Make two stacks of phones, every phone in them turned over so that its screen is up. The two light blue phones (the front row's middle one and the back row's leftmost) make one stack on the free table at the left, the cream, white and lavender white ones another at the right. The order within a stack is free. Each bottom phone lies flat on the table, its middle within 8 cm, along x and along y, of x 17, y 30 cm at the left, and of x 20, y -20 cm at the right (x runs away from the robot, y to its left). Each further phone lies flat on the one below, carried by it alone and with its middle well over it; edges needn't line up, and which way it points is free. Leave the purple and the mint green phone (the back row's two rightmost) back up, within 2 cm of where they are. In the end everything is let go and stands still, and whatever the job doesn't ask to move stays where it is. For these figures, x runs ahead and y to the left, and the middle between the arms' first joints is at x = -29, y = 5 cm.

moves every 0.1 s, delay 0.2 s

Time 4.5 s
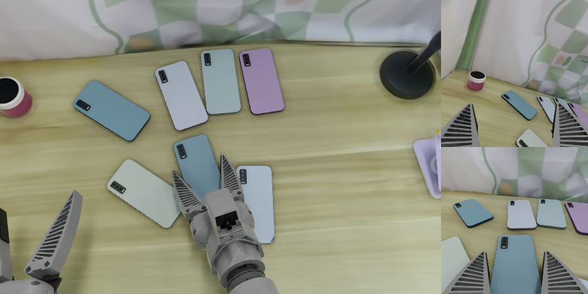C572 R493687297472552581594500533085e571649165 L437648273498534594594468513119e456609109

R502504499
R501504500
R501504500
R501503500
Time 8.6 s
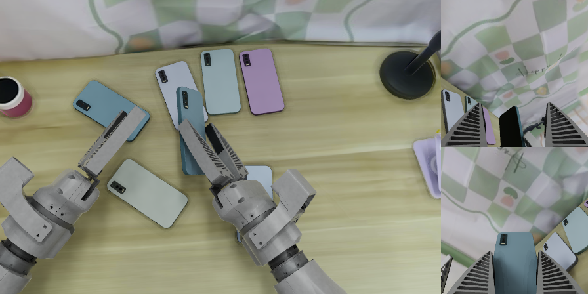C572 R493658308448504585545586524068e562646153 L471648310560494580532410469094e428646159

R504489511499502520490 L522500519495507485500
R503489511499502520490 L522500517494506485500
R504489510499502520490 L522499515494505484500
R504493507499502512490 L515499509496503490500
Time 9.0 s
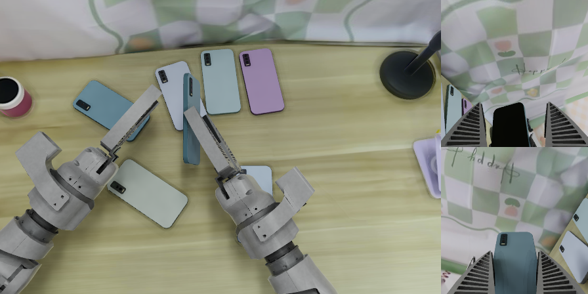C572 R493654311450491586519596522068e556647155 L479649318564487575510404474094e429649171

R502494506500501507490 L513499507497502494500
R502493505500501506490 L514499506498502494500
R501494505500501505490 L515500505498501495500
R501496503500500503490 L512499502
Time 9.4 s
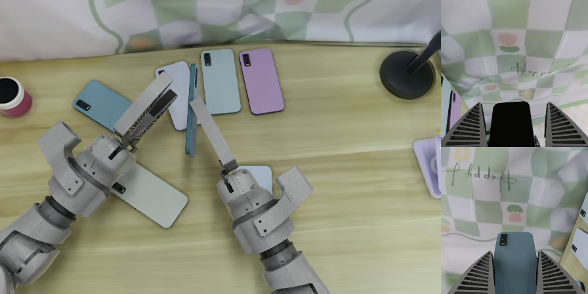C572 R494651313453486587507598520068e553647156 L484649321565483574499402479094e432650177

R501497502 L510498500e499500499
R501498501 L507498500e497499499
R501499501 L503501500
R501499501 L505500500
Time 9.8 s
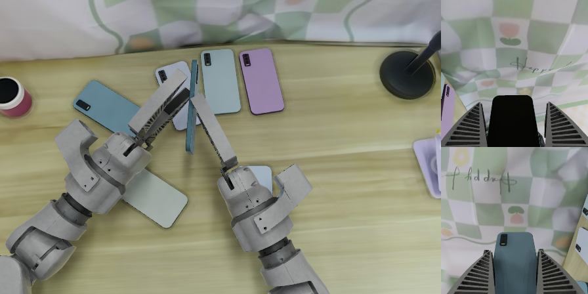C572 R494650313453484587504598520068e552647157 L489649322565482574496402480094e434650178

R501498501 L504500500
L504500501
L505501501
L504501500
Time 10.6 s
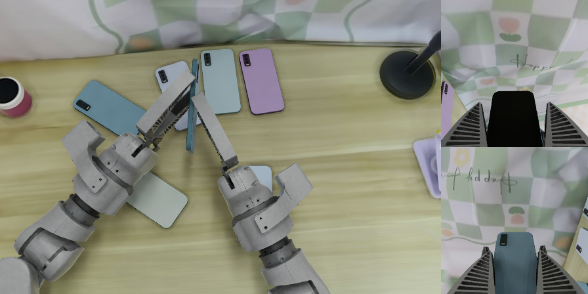C572 R494650314453484587504598520068e552647157 L492649321565482574496402480094e435650177

L500500501500500500460
L500500501500500500460
L500500500500500500475
L500500500500500500482
L500500500500500500482
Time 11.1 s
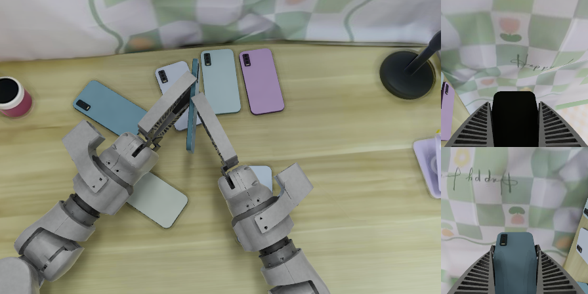C572 R494650314453484587503598520068e552647157 L492649322565482574496402480071e435650177

L500500500500500500482
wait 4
R500501500500500500525
R500501500500500500525
R500501500500500500519
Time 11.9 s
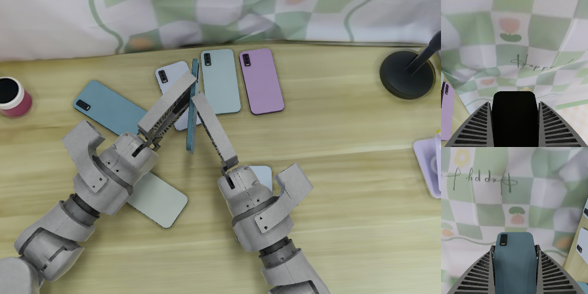C572 R494650314453484587503598520072e552647157 L492649322565482574496402480071e435650177

hold
hold
hold
hold
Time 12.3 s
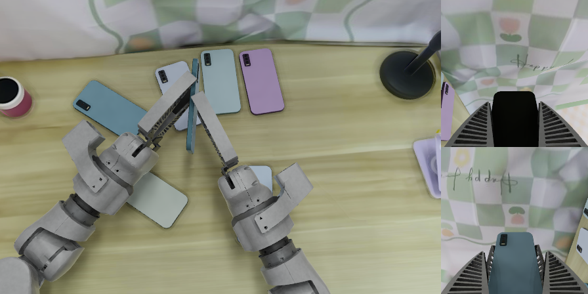C572 R494650314453484587503598520090e552647157 L492649322565482574496402480071e435650177

R507500500
R514499499
R511500499501498496500 L493502499501500504490
R503502498502496493500 L485504498502500508490
R497503501504492487500 L478505496503499514490
R494503502505490483500 L477506494503499518490
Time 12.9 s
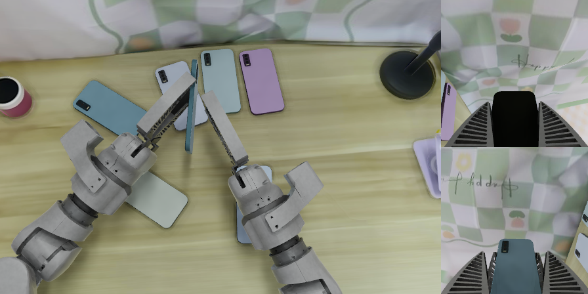C572 R498650314452484586505598521090e555648158 L490650322565484574499402479071e433650177

R490504504506490482500 L475508492503498520490
R486505504506490482500 L474510490503499521490
R483507506506490482500 L472511490503499521490
R481508506507490481500 L470512490502499521490
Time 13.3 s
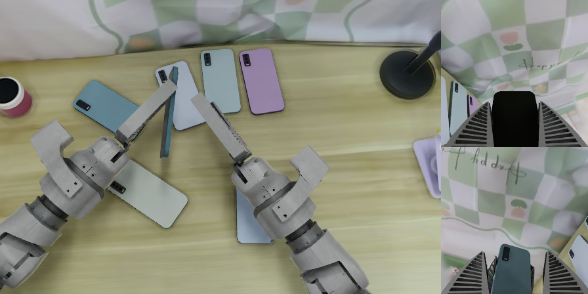C572 R494652315437491577525592531090e565649166 L479653319566499575528407475071e425648173

R477510506507490481500 L469513489502499520490
R476511507506490482500 L469514487501499520490
R475511507506490482500 L469514487501499521490
R475511508507491482500 L469515487501499521490
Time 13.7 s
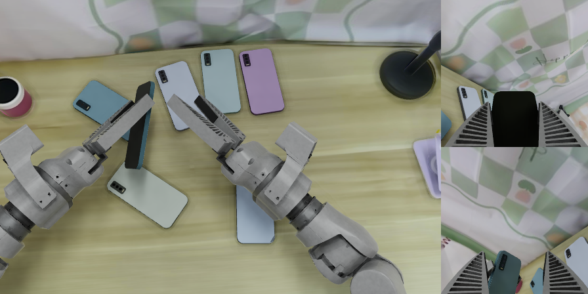C572 R487654317427500569539582542090e571650177 L468658316562514577550418474071e417644168

R474512509508491482500 L469516487501500520490
R474513510508491482500 L468516488501500520490
R475513510508491482500 L469515488501500521490
R475513510508492482500 L470516488500500521490
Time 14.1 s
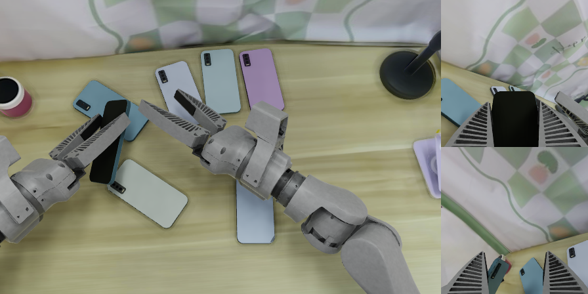C572 R474660319420513558552564557090e574649192 L454665311554532578574438474071e408638161

R476514511508492482500 L472516489500500520490
R476514510508492482500 L473516490500500520490
R478514510508493482500 L476517491500500521490
R477514510508493482500 L478517491500501521490
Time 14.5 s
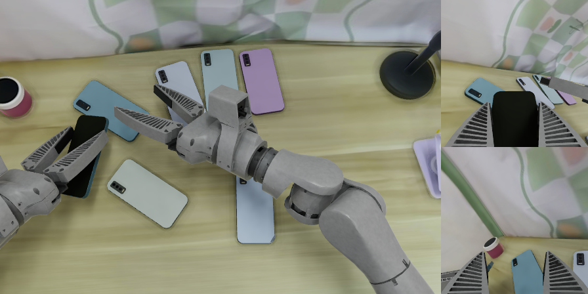C572 R463667322418528550557544569090e573646205 L442672306542547578589462475071e401632157

R479515509508493482500 L483516492500502520490
R481514509508493482500 L484516493500502520490
R490507507505496489500 L492509496500501512490
R493506507505496490500 L495508498500501508490
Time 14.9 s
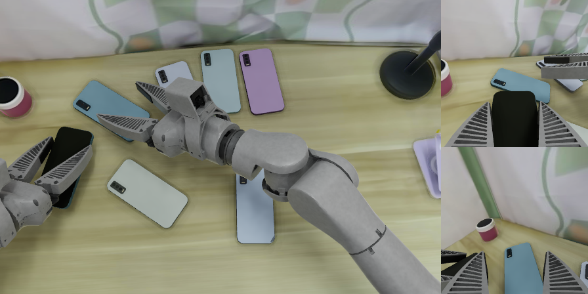C572 R455674324422543545558521579090e570642217 L434680303527557577596489474071e397627156

R493513504505496488500 L495510499500501507490
R491511503505496489500 L495509499500501506490
R494509504504497492500 L496508499500500503490
R497509503503498495500 L497508500
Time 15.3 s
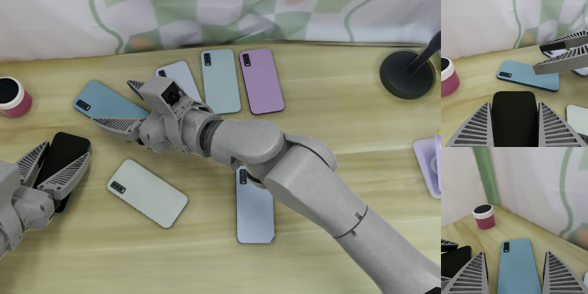C572 R452677325426550544556510582090e567639223 L432683303523560577596498473071e395625156

R498508501502499496500 L498507500
R497507500502499497500 L499506500
R498507500501499497500 L499505500
R499506501501499497500 L499505500
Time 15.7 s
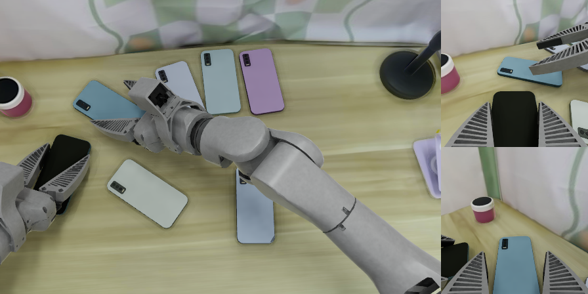C572 R450681326428554544554503584090e566638225 L432686303522560577596499473071e395625156

R499504500 L499505500
R499503499 L499506500
R500503499 L498503500
R500502499 L499501500
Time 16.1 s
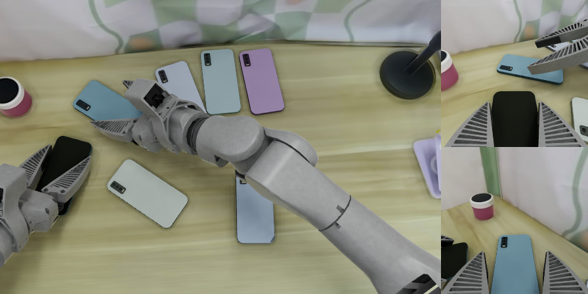C572 R450682326429555544554501584090e565637226 L432687303522560577596499473071e395625156

R500502499
R500502499
hold
hold
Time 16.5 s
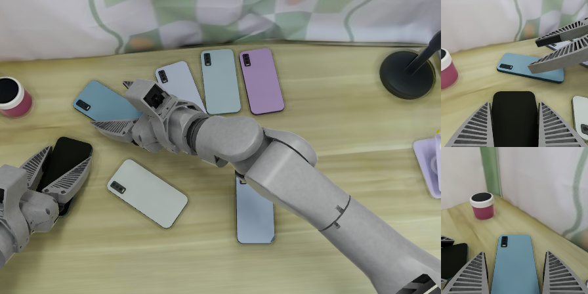C572 R450682326429555544553501585090e565637226 L432688302522560577596499473071e395625156

hold
R500503499
R500505499
R501506499
R501507498
R501506498
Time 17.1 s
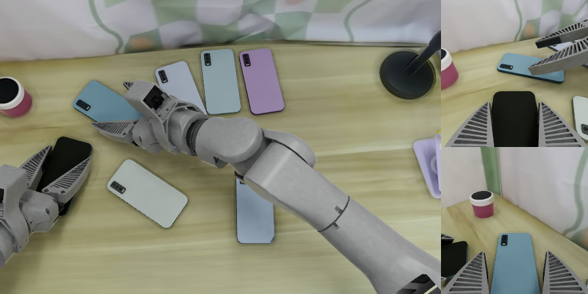C572 R450683326429555544553500585090e565637226 L432688302522560577596499473071e395625156

R501506498
R502507498
R502508498500500499500
R502509499
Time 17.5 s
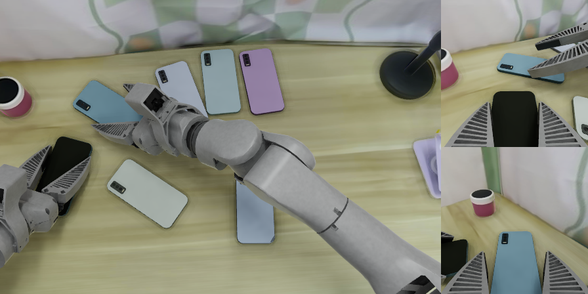C572 R450685326429555544553500585090e565638225 L432688303522560577596499473071e395625156

R502508500
R501507500
R500506499
R500505498
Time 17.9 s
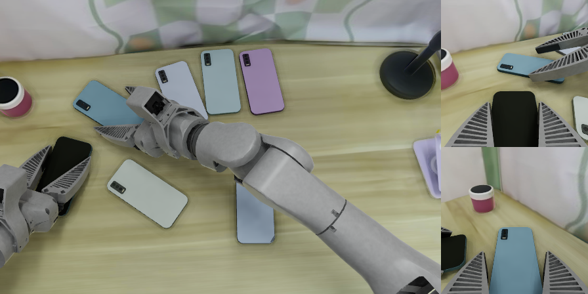C572 R450687326430556544553500585090e565638225 L432688303522560577596499473071e395625156

R499504498
R499505498
R499504499
R499504498
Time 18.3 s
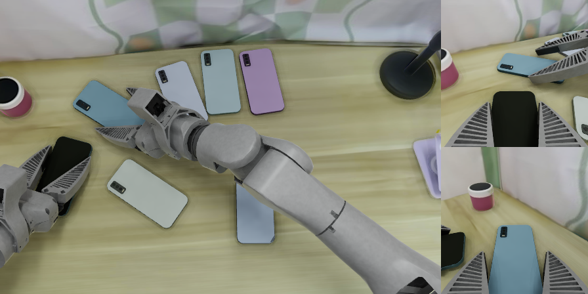C572 R451689326430556544553500585090e565638225 L432688303522560577596499473071e395625156

R499504498
R499505498
R500500500
hold
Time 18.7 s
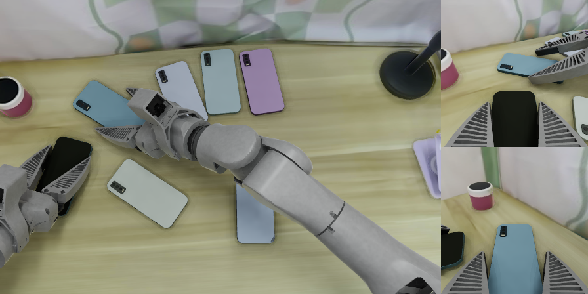C572 R450689326430555545553500585090e565638225 L432688303522560577596499473071e395625156

hold
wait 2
R500501499500500500462 L500500500500500500526
R501500499500500500462 L500500500500500500526
R501501500500500500480 L500500500500500500522
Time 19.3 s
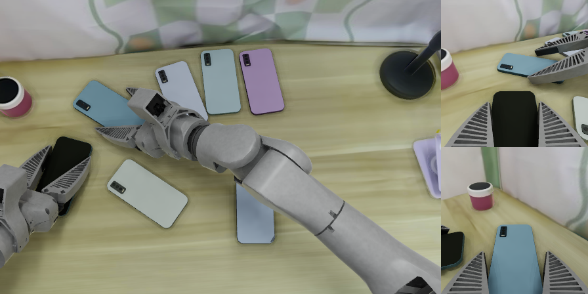C572 R450689326430555544553500585074e565638225 L432688303522560577596499473074e395625156

R501501500500500500483 L500501500500500500505
R501501500500500500483
R501501500500500500483
hold
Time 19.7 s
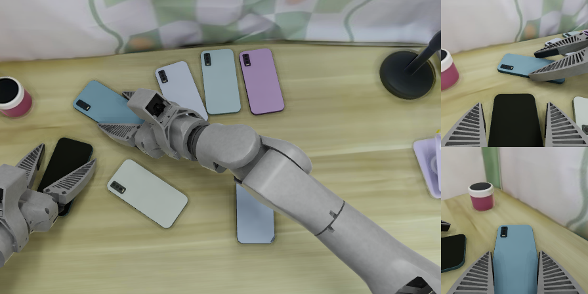C572 R450689326430555544553500585071e565638225 L432688303522560577596500473095e395625156

R501493500 L501493499
R501485500 L500485499
R502479500499502503490 L504481498500500497500
R504476501498504507490 L507482497501499494500
R506480496495506512490 L511482497501499488500
R508483494493507515490 L513483497501499484500
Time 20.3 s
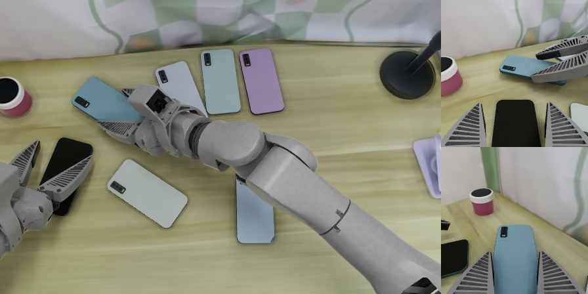C572 R451682326428553545555503583071e566639223 L432681303523558578596497474095e396625154

R510484493492507516490 L513484499502498483500
R511485492492508516490 L514483500502498482500
R512485492492508517490 L516483501501499482500
R513486490492508517490 L517483503501499482500
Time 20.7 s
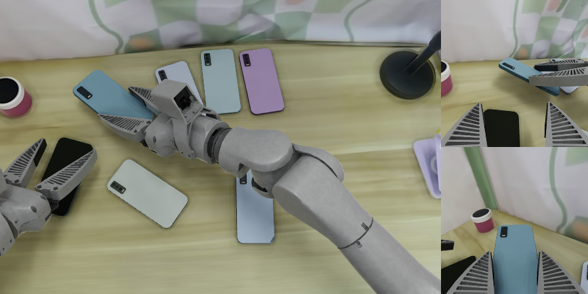C572 R455676324423544547560522577071e569642216 L437675302533551580594478475095e399628151

R515487491493508517490 L519483504501499483500
R516487490492508517490 L520484504500500483500
R517487490492508517490 L522484505500500483500
R517487490492508517490 L522485506500500483500
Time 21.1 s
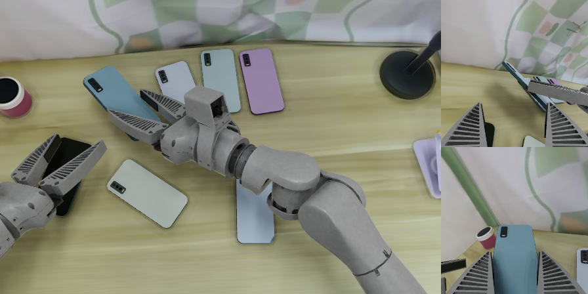C572 R462670321420530552560547565071e570647203 L445667304545538581585454475095e405632151

R517488489492507517490 L524486505499500482500
R517486489492507517490 L525486505498501482500
R518487490493508517490 L526487506498501483500
R518487490493508517490 L526487507498501483500
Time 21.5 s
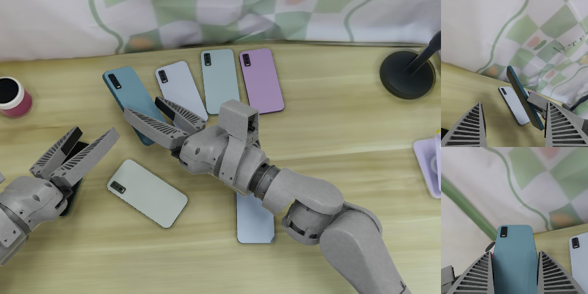C572 R469666318420520557555564554071e571649192 L452662306552528581574437475095e410637153

R518488490492508518490 L526488507497501483500
R518487491492508518490 L526489507497501483500
R518488491492509518490 L527489507497501483500
R519487491492509517490 L527490507496501484500
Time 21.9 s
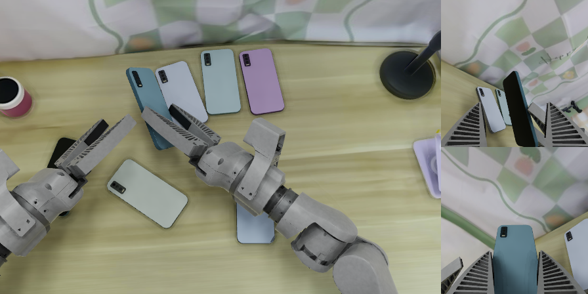C572 R477662315424508564543581540071e569650180 L462657309558518580557421477095e416642158

R519488491492508517490 L527491507496501484500
R519489493492508517490 L527492507496501483500
R518489493493509518490 L525494506495501483500
R517489494493509518490 L525494506494501483500
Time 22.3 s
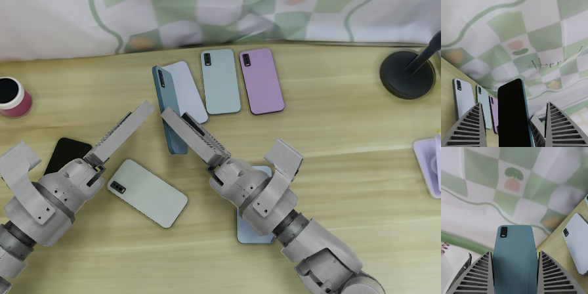C572 R486658311432499573524594524070e564650167 L473653312561507579534408481095e425646163

R517490495492509518490 L525495506494501484500
R517489495492509517490 L524496506494501484500
R515490496494507513490 L522497505496500487500e511503504
R512492497496504509490 L520498503497500492500e505501502
